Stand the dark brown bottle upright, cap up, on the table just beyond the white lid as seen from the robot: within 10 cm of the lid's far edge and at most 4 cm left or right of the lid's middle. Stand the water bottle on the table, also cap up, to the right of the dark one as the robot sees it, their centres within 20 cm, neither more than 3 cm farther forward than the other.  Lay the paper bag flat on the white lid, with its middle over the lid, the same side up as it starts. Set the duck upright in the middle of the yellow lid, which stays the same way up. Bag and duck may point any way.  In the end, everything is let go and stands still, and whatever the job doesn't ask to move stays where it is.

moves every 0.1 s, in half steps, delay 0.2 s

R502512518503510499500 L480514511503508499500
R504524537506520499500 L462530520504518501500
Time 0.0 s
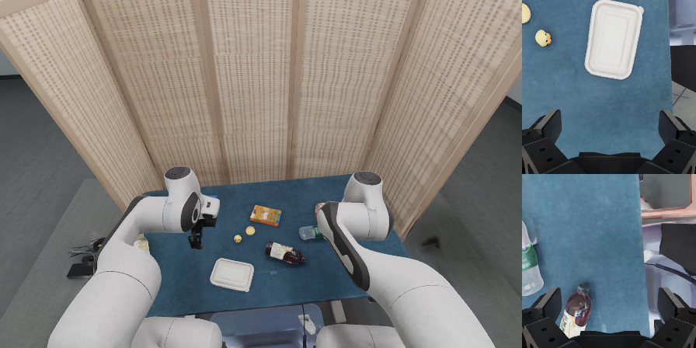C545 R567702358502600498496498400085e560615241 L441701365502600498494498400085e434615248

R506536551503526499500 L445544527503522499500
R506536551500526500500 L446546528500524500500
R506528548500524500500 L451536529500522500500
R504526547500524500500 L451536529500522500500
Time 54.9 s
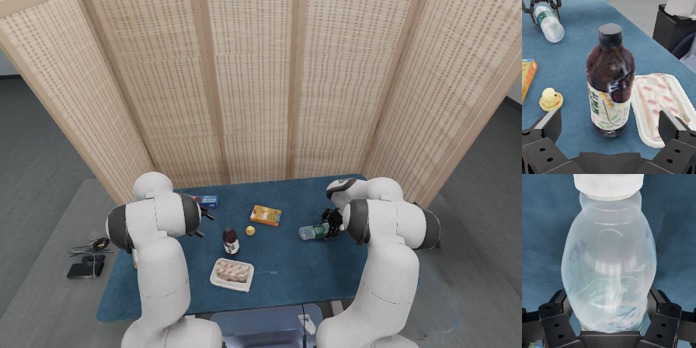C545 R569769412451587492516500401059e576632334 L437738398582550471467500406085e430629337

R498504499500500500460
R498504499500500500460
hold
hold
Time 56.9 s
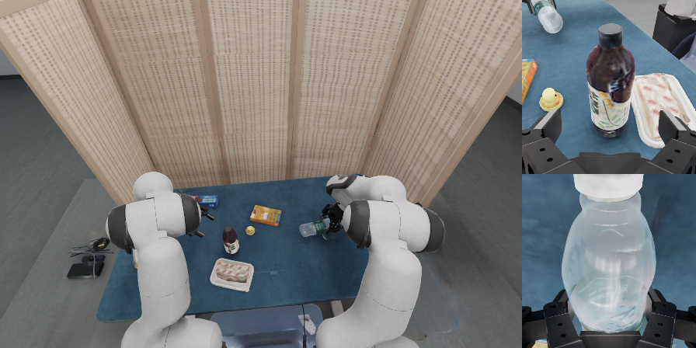C545 R569757412455589490521500402056e573627328 L437738398582550471467500406085e430629337

R461454485508476471490
R458466488509476472490
R456476486511476474490
R453478487513476475490
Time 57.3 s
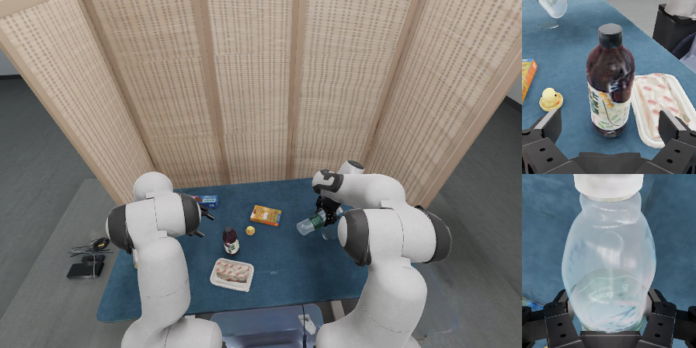C545 R562743410475596489538500408056e566618317 L437738398582550471467500406085e430629337

R453478487515478474490
R455478488517478475490
R455478488519476476490
R452480489519476476490
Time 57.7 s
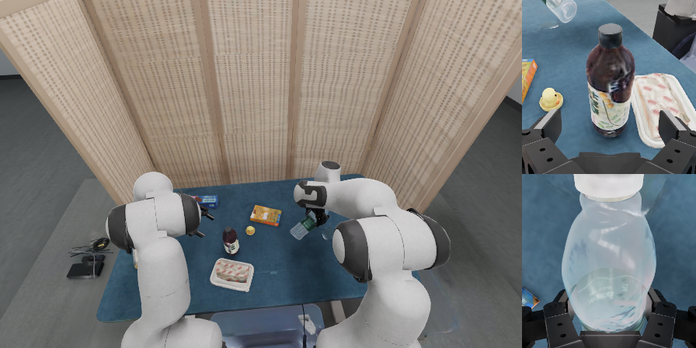C545 R551740408494600496555499416056e560614310 L437738398582550471467500406085e430629337

R454480490519478476490
R454478490520478478490
R455476491521476480490
R455476491524476480490
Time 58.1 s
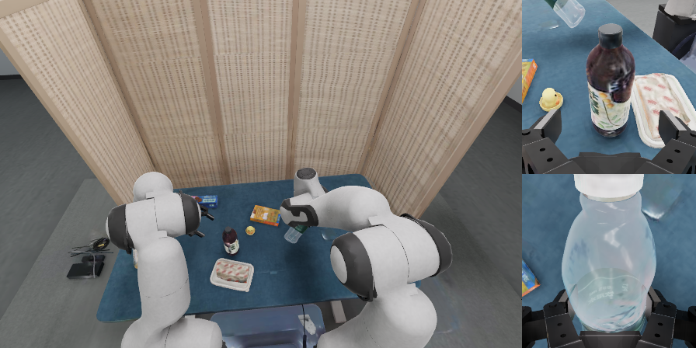C545 R540737405510599508569499428056e557612303 L437738398582550471467500406085e430629337

R451478490525476481490
R450478492526476484490
R452478491526476484490
R456476494526478484490
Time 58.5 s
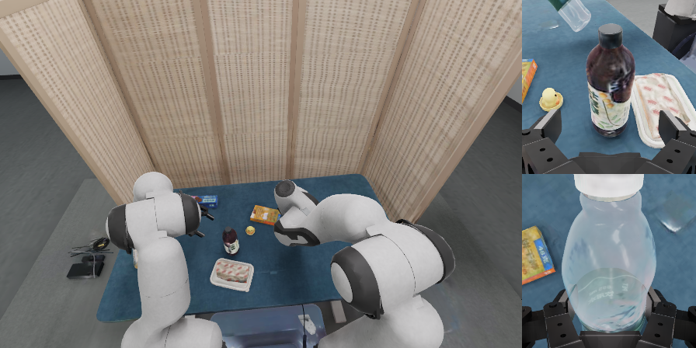C545 R529734403520594527581499442056e555610297 L437738398582550471467500406085e430629337

R451476493529478486490
R449476493528476488490
R451476493530476489490
R453476494528476491490
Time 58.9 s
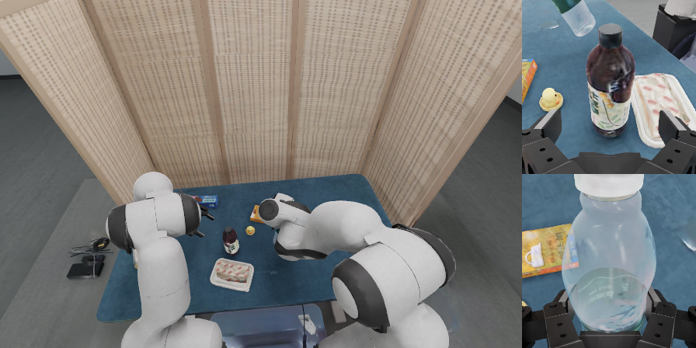C545 R520731401523587544589499455056e554609293 L437738398582550471467500406085e430629337

R449474493530476492490
R449474493532476493490
R449472493533476494490
R449474493532476496490
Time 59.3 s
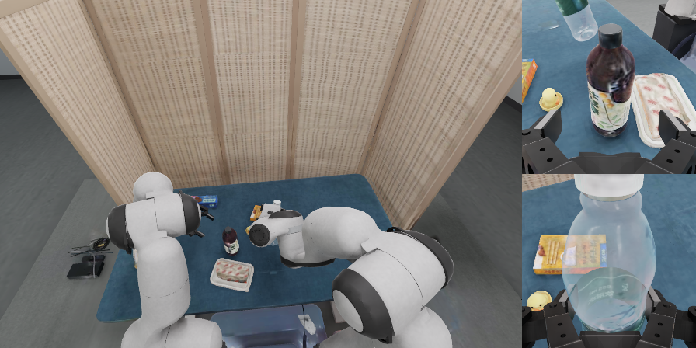C545 R507727398518574565597499474056e553609290 L437738398582550471467500406085e430629337

R450488495531476497490
R449502496531476497490
R465536498522484500490
R483552503512492501490
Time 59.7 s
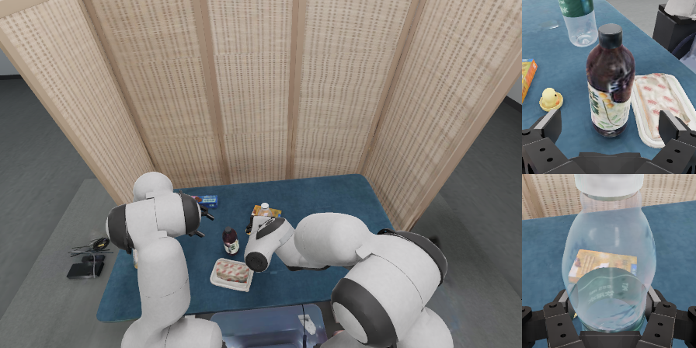C545 R496725396507558581600499492056e551609290 L437738398582550471467500406085e430629337

R495548507507496500490
R493530510507498500490
R491508506506498502490
R495508504
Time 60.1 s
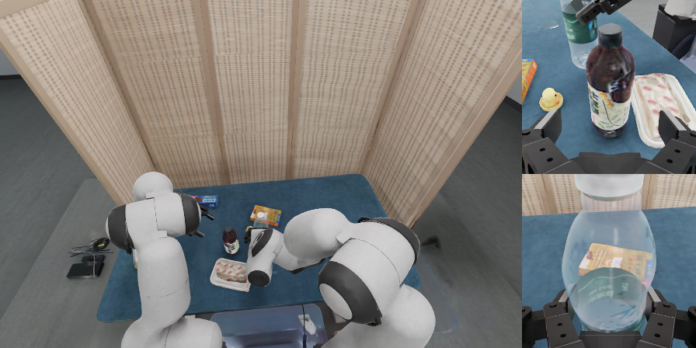C545 R494736395502553585600499498056e547612298 L437738398582550471467500406085e430629337

R500508507
R500514507
R498510506
R497502508
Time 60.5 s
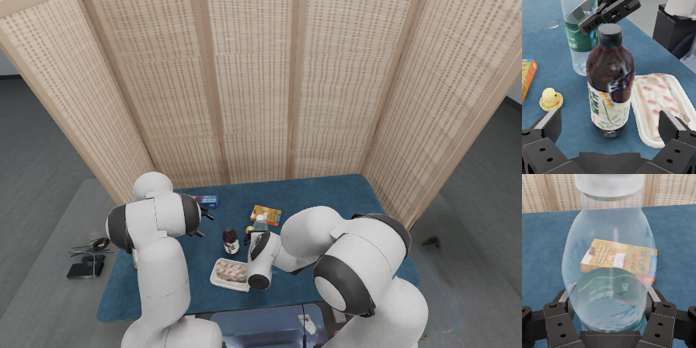C545 R493741394501552585600500499056e545613302 L437738398582550471467500406085e430629337

R498502506
R498504506
R498506506
R495498507
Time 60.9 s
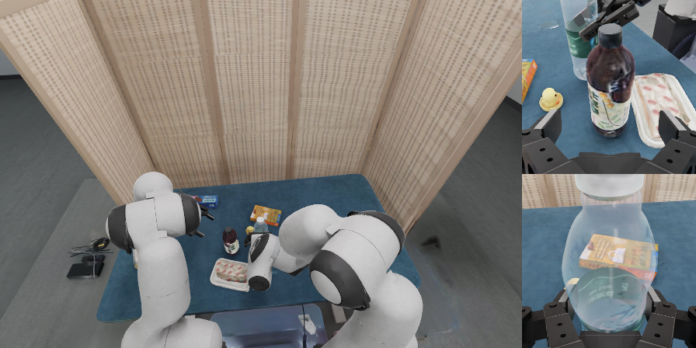C545 R493744394501552585600500499056e544615305 L437738398582550471467500406085e430629337

R498492506
R498488506
R498488506
R498488506
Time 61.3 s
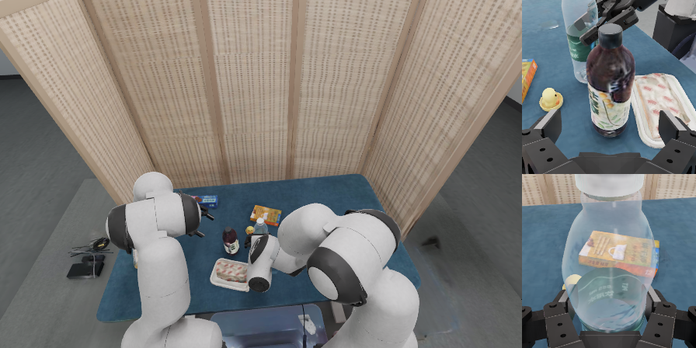C545 R493746395501552585600500499056e543615307 L437738398582550471467500406085e430629337

R498488506
R498492503
hold
hold
hold
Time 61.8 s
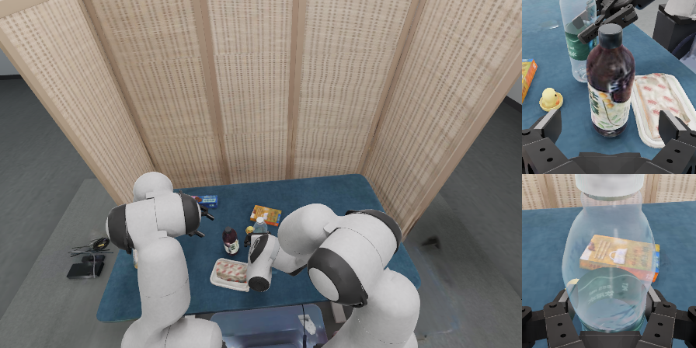C545 R492745395501551586600500499056e543615306 L437738398582550471467500406085e430629337

hold
R500504500
R500512500
R500514500
R500516500
R499512502
R499510502
R499514502
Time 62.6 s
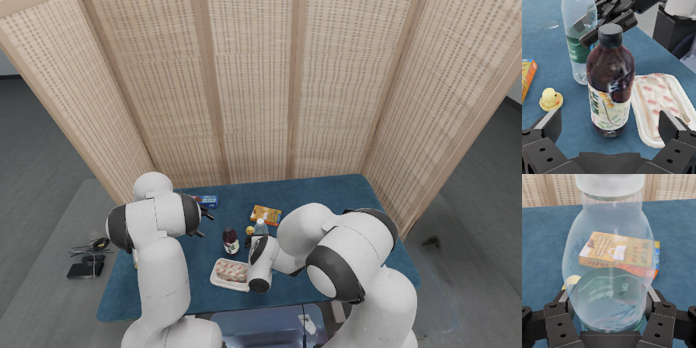C545 R493747395501551586600500499056e543616308 L437738398582550471467500406085e430629337

R498514503
R499516502
R500500500
R500500500500500500490
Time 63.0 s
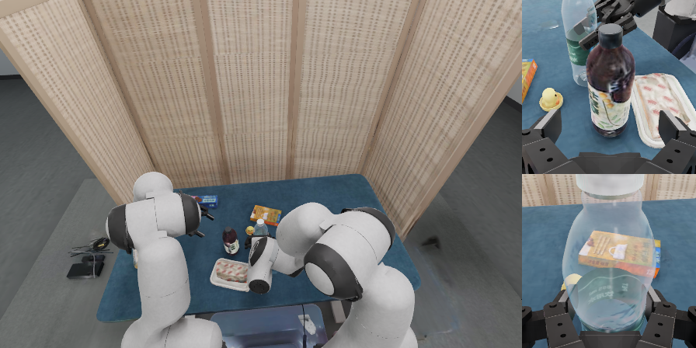C545 R493748395501550587600500499056e542617309 L437738398582550471467500406085e430629337

hold
hold
hold
hold
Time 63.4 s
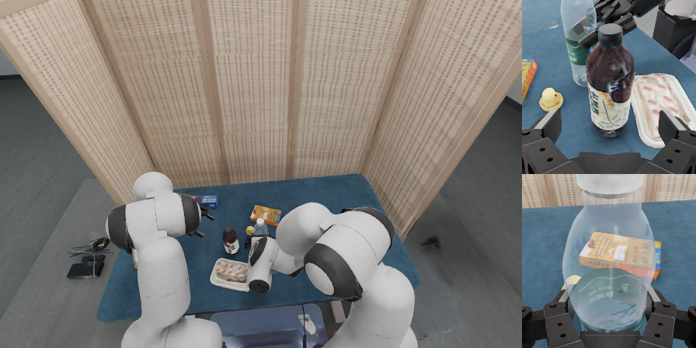C545 R492748395501549587600500499056e542617309 L437738398582550471467500406085e430629337

R500502500500500500529
R500502500500500500529
R501492481500500500529
R500482461498500499521
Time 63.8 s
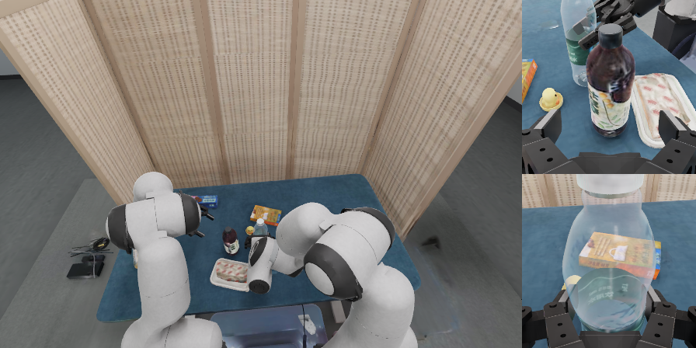C545 R493748396501549587600500499060e542616309 L437738398582550471467500406085e430629337

R501470440498500499512
R500464434
R502474448
R505478455
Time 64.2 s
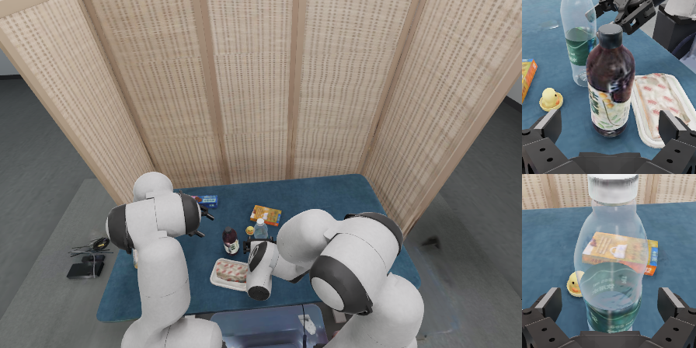C545 R492743388500549587600500500085e543614302 L437738398582550471467500406085e430629337

R503482461
R501482460
R500484466
R503492478
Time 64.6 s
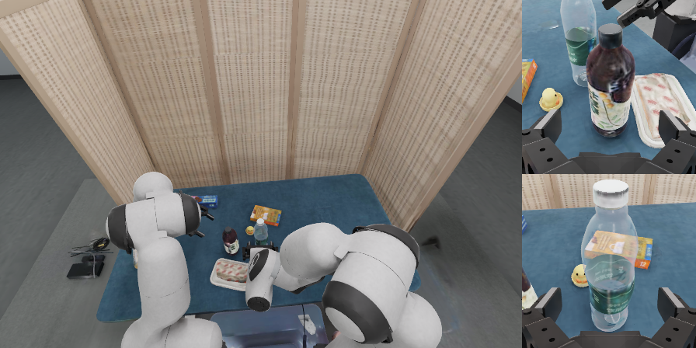C545 R492738379501549587600500499085e546610292 L437738398582550471467500406085e430629337

R504494483
R501494484
R500494483
R500494483
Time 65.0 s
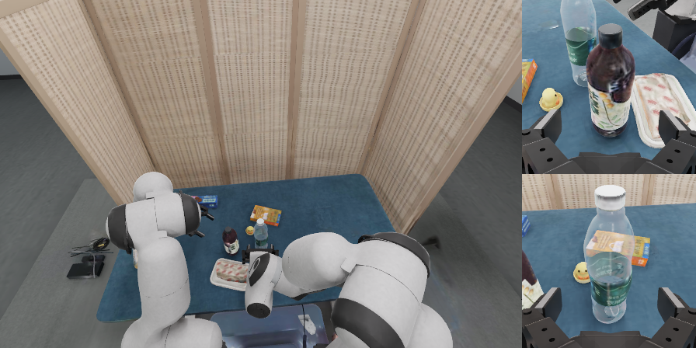C545 R492736375501549587600500499085e548609286 L437738398582550471467500406085e430629337

R501496484
R501494484
R502496487
R503500492
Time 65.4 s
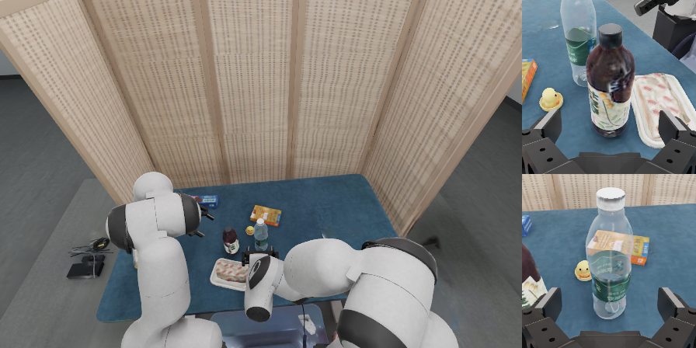C545 R492734372501549587600500499085e549608283 L437738398582550471467500406085e430629337

hold
hold
hold
hold
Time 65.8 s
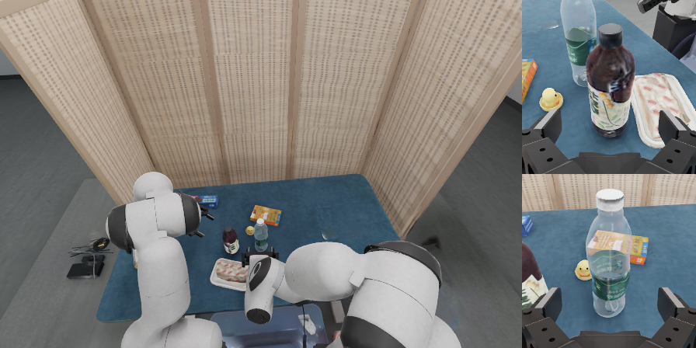C545 R492733371501549587600500499085e549608281 L437738398582550471467500406085e430629337

hold
hold
hold
hold
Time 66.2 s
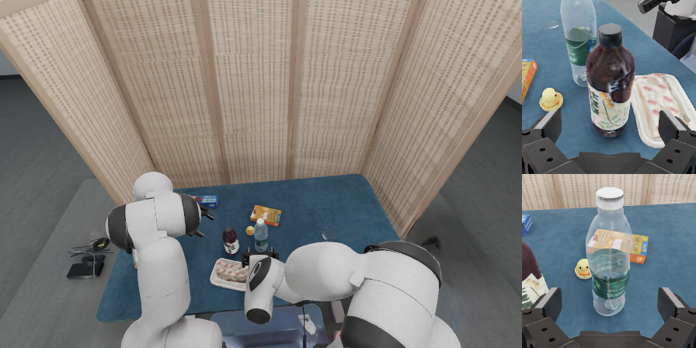C545 R492734370501549587600500499085e549608281 L437738398582550471467500406085e430629337

hold
hold
hold
hold
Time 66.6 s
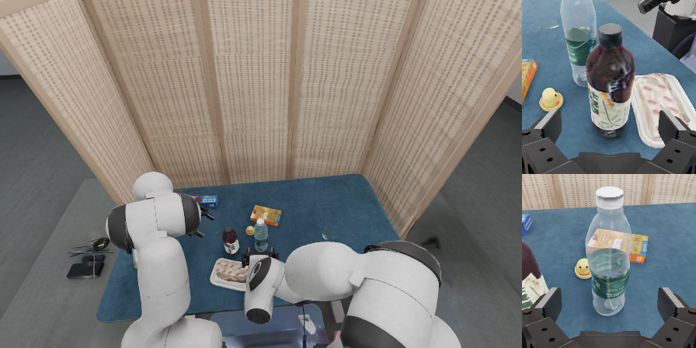C545 R492734370501550587600500499085e549608281 L437738398582550471467500406085e430629337

hold
hold
hold
hold
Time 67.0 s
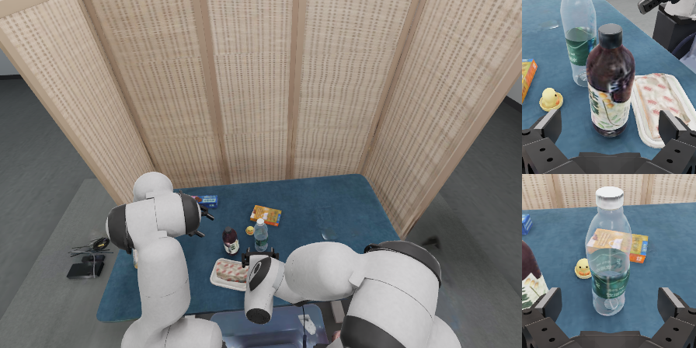C545 R492734370501550587600500499085e549608281 L437738398582550471467500406085e430629337

done
